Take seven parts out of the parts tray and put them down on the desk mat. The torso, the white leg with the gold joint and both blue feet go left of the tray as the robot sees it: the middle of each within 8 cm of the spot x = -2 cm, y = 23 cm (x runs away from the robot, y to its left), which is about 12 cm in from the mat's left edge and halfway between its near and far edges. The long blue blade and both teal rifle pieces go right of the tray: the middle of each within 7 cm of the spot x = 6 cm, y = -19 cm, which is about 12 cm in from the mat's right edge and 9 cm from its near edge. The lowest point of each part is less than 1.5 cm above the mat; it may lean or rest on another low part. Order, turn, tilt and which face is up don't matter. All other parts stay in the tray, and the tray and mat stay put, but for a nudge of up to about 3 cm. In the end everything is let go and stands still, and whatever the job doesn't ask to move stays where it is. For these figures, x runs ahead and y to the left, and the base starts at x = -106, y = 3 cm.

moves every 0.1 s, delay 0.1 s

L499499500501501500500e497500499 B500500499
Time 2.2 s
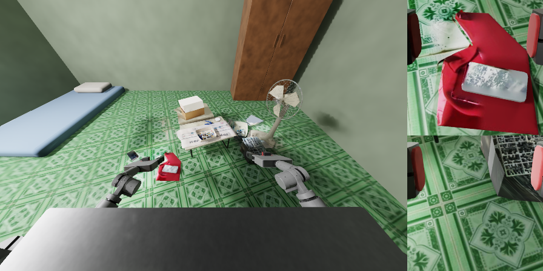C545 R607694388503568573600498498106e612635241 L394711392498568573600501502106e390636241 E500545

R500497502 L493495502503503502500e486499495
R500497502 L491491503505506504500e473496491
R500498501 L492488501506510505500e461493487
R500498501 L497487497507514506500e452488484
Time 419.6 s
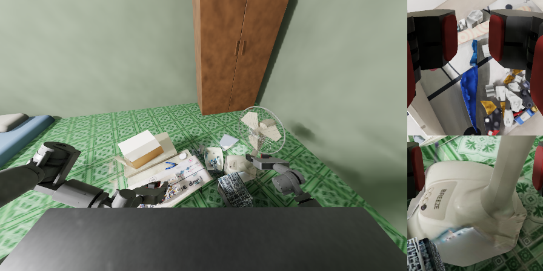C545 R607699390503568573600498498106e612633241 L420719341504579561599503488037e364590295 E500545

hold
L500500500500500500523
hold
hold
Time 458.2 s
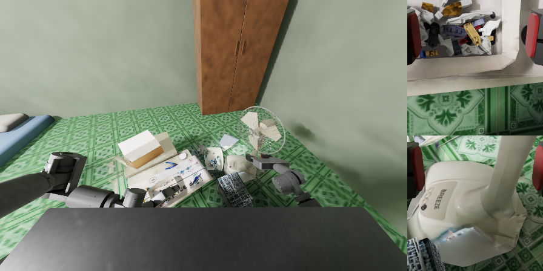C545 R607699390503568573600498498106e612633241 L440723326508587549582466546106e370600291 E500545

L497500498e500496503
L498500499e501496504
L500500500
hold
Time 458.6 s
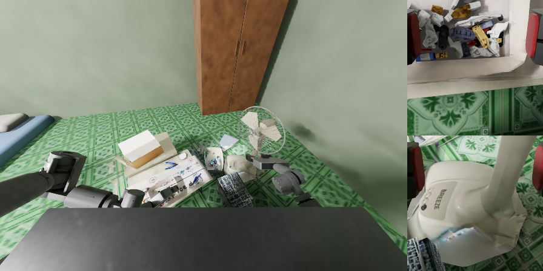C545 R607699390503568573600498498106e612633241 L437723325508587549582467546106e369599292 E500545

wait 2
L500494501
L499488501
L499491501
L496493501500500501500
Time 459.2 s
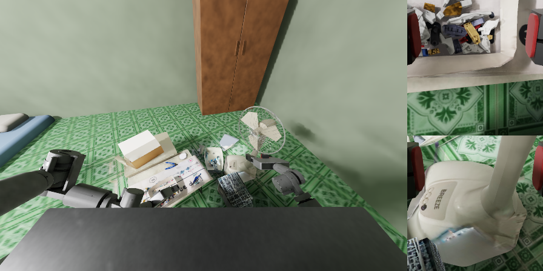C545 R607699390503568573600498498106e612633241 L439720325509587549582466546106e369598293 E500545

L493490502500500503500
L492488502500499503500
L493490501500499503500
L493495501500500504500
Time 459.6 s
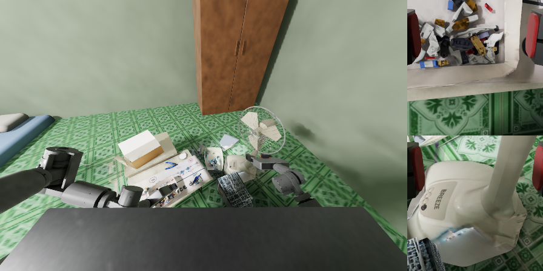C545 R607699390503568573600498498106e612633241 L435716326505587549583469547106e370596294 E500545

L492498500500500504500e509496507
L492498500501500504500e509497507
L492498501501499503500
L493499500500499503500
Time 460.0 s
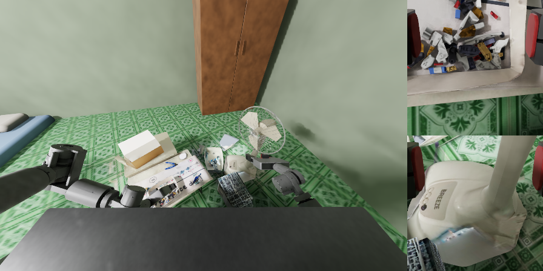C545 R607699390503568573600498498106e612633241 L432715326500587549584473547106e373595296 E500545

L494499500500500503500
L495499500500500503500
L495500500
L495500500500500502500
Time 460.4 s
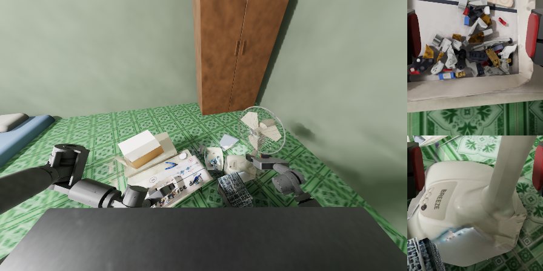C545 R607699390503568573600498498106e612633241 L430714326497587549585476547106e375595297 E500545

L496499500e506498504
L497499500500500502500
L497500501
L497500500500499501500
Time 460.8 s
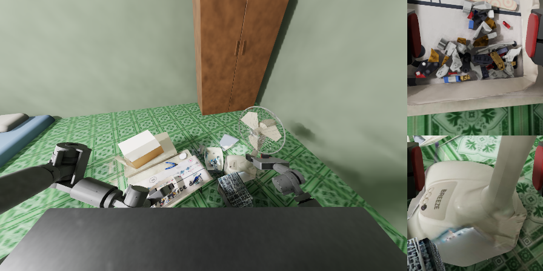C545 R607699390503568573600498498106e612633241 L428714326494587549585478547106e376595298 E500545

L497500500501499502500
L496500500
L497499500500500502500
L496499500
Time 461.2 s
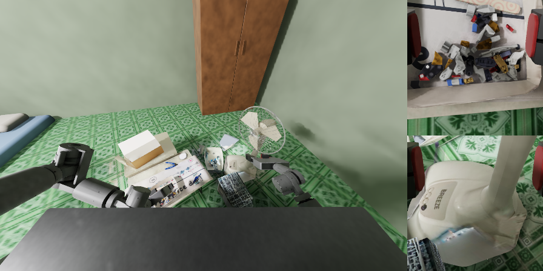C545 R607699390503568573600498498106e612633241 L427714326492586550585480548106e378596298 E500545

L496500500500500502500
L496500500
L497499500
hold
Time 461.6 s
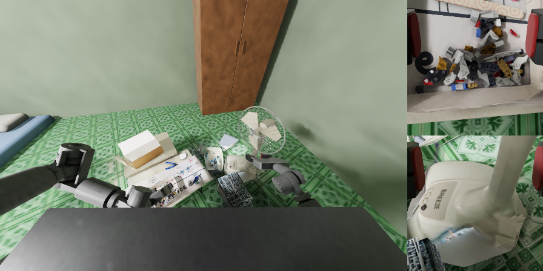C545 R607699390503568573600498498106e612633241 L426713326490586550586482548106e379596298 E500545

Le505500502
Le505500502
hold
hold
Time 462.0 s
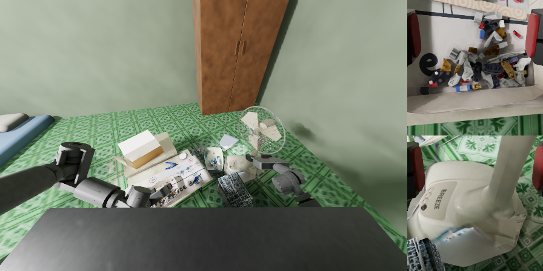C545 R607699390503568573600498498106e612633241 L425713326489586550586483548106e379595299 E500545

hold
L506500499500499499500
L512499498500497496500
L514499498499497495500
L507499499499499497500
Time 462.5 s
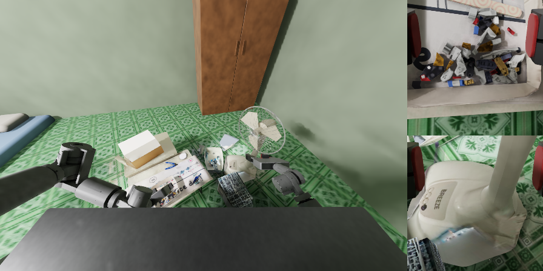C545 R607699390503568573600498498106e612633241 L428713326491586550584480550106e380596299 E500545

L508500499500499496500
L511501498500497495500
L514501498500497494500
L514501498500498494500
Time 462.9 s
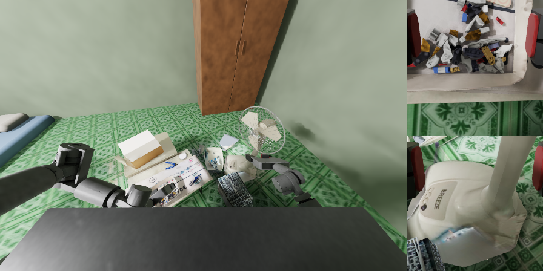C545 R607699390503568573600498498106e612633241 L433713325495587549581475553106e379596298 E500545

L513501498500497494500
L509507499500498497500
L503512499
L501514499
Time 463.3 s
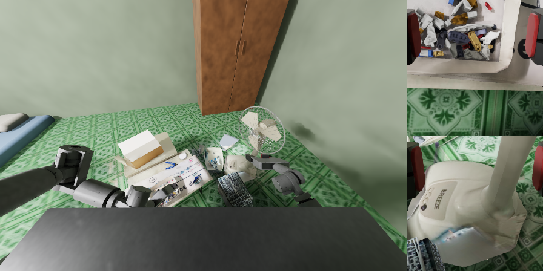C545 R607699390503568573600498498106e612633241 L437715324499587549577469556106e378598297 E500545

L501510500
L501509500e503500501
L500509500e502500501
L500509500
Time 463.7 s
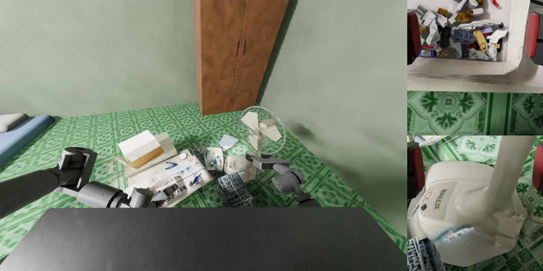C545 R607699390503568573600498498106e612633241 L437720324499587549577470556106e379599296 E500545

L500506501
L500506500
L499507501501500501500
L500505501
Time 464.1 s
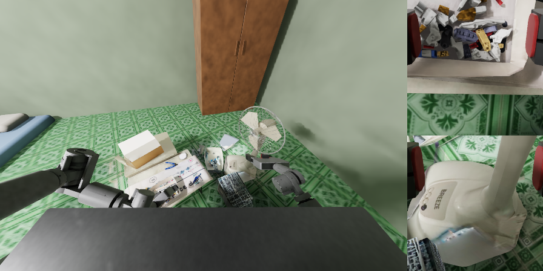C545 R607699390503568573600498498106e612633241 L437723324499587549578470555106e380600295 E500545

L500502500501499501500
L499502500502499501500
L498503501504498506500
L497502502506497512500
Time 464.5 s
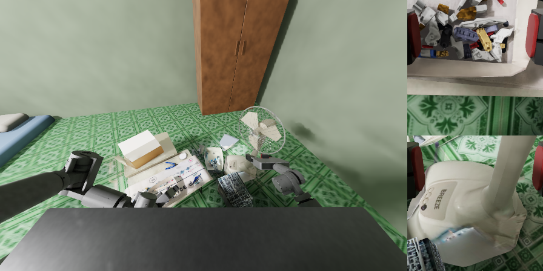C545 R607699390503568573600498498106e612633241 L437724325496586551578470556106e384603294 E500545

L497502502506497512500
L500502502505498509500
L500501502504499508500
L500501501502499505500
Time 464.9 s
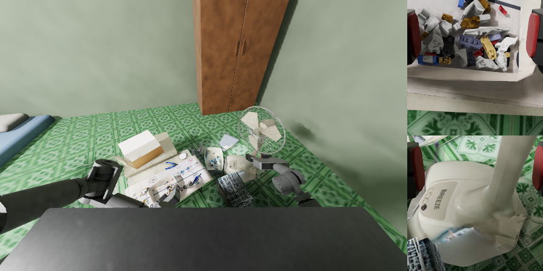C545 R607699390503568573600498498106e612633241 L436724327481579558579477557106e399611290 E500545

L500501501503499504500
L498501501504499506500
L499501500503500506500
L498501501503500506500
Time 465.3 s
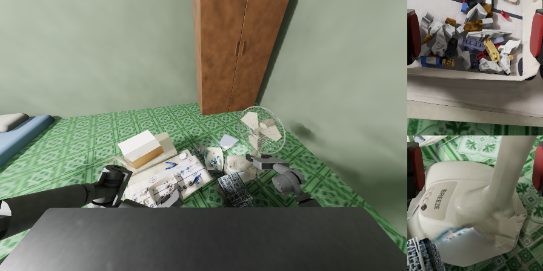C545 R607699390503568573600498498106e612633241 L436724328474574562579479558106e408615285 E500545

L499501501502500504500e507510486
L499501500501500503500e502509488
L498501501501500503500
L498501502501501503500
